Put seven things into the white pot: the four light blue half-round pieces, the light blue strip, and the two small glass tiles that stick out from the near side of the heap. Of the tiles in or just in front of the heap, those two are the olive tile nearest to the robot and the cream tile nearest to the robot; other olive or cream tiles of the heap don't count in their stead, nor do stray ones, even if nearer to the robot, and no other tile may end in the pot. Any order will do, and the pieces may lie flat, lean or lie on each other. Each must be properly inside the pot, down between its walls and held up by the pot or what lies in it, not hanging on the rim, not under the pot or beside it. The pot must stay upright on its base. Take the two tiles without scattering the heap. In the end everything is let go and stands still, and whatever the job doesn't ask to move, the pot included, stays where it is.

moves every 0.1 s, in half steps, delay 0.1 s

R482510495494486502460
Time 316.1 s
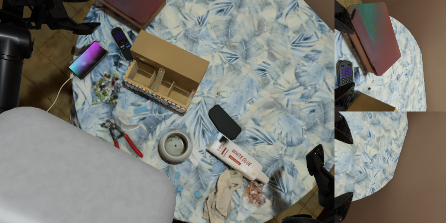C580 R611661254536558573590499456092e523654177 L448693367573557537545501411093e398652258

R464518487488470505460
R450530477486466505460
R444534473486470502460
R456528480489480502468e504486441
R456526480490478501478e505484442
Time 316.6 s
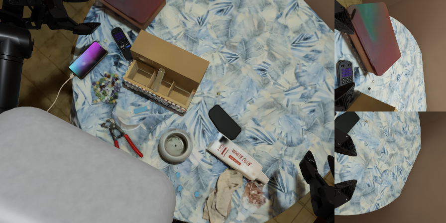C580 R600666251517565574598500478042e526652166 L448693367573557537545501411093e398652258

R443530478487472501489
R450530477489478502500
R450526480490478501500
R442530480490472501500
R449528481490478501500
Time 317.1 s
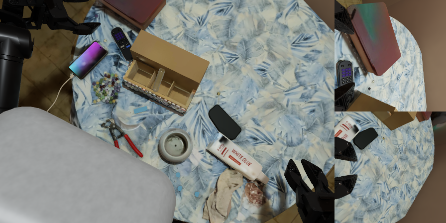C580 R588672247501571570600499499026e526649155 L448693367573557537545501411093e398652258

R450530480489478499500
R440530478487472498500
R449528481490478501500
R449528481492478499500
R440530478489472496500e505474458
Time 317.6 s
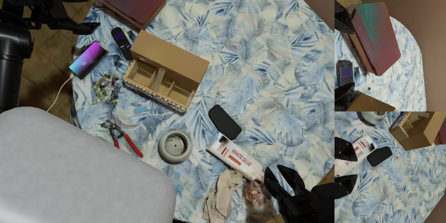C580 R575678242488577562598499520026e525645146 L448693367573557537545501411093e398652258

R447526480489476499500e509474462
R449526481490476498500
R440530481489472496500
R446528481490478498500
R446526481490478495500
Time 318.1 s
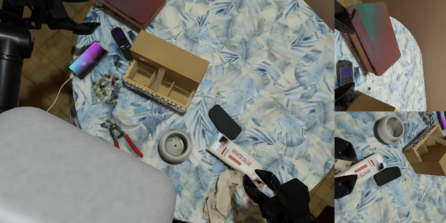C580 R561685237477583551591499541026e526640138 L448693367573557537545501411093e398652258

R440530478489472494500
R446526481492476497500e514476474
R449528481492476497500e514476477
R440530478489472494500
R446526481490476495500
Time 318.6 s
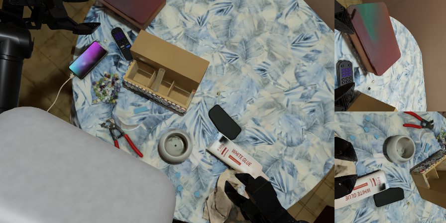C580 R549692233472588539580499559026e528636133 L448693367573557537545501411093e398652258

R444526482493476495500
R440530481493474493500
R443526481493476495500
R443526481493476495500
R442530480492472491500
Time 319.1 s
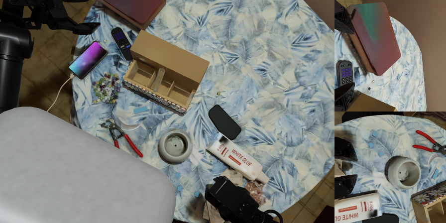C580 R536698228470591527566499575026e530632130 L448693367573557537545501411093e398652258

R444524482495476494500
R446524484495476494500
R451528484495476491500
R447526485495478494500
R468516491497486497500
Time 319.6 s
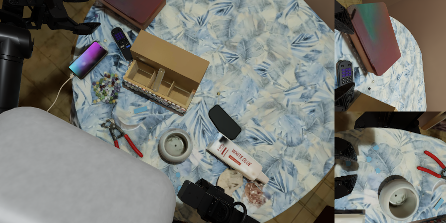C580 R523705224472595516549499587026e533631130 L448693367573557537545501411093e398652258

R478518493497488497500
R486522496498488494500
R482520497497488497500
R485516498499490499500
R489514499499494499500
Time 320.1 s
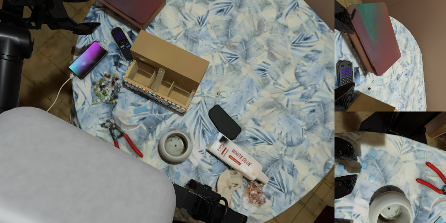C580 R518710223474596511539500592026e533632132 L448693367573557537545501411093e398652258

R492512499499494499500
R490510501500494497500
R492510499500494497500
R489512499499494499500
R494508500
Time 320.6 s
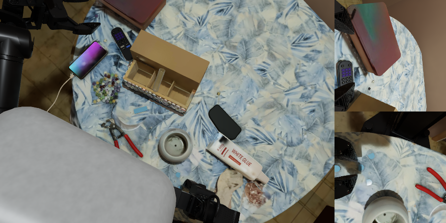C580 R516713222475596509534500594026e533633133 L448693367573557537545501411093e398652258

R496504501
hold
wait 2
R499506501
R499510501
R497512500
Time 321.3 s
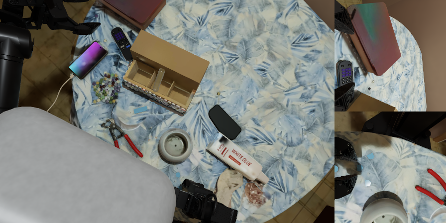C580 R515714222475597509534500594026e532634133 L448693367573557537545501411093e398652258

R497512500
R497512500
R497512500
R499512501
R499512501
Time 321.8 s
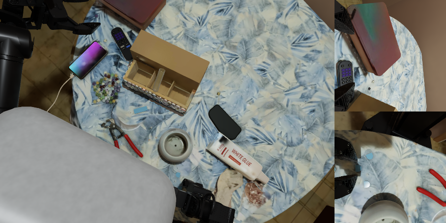C580 R514717222475597509534500594026e532635134 L448693367573557537545501411093e398652258

R499512501
R497512500
R497514500
R497512500
R499510501
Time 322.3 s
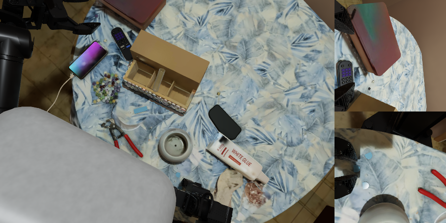C580 R514720222475597509534500594026e531635134 L448693367573557537545501411093e398652258

R501510501
R501510501
R500510500
R500508500
R500508500
